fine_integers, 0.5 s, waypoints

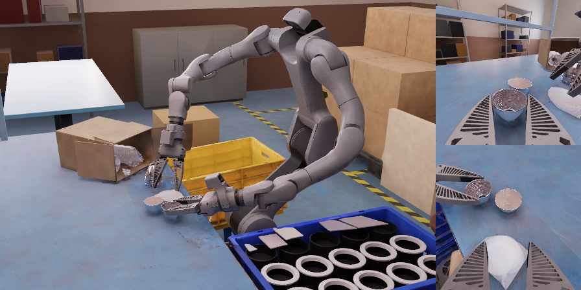R 552 31 49, 30 41 -86, 81 -58 0, 83. L 571 205 48, 79 -55 -26, -57 -82 1, 71. Camera 968 1747 857, -32 -88 -34, -94 34 0
55191,3059,4862,-25065,-12934,-6879,8300,57066,20533,4770,21390,-6644,16261,7072

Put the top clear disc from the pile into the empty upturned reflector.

54908,2823,3308,-25064,-13069,-6683,8392,56991,20470,4476,21367,-6642,16261,6557
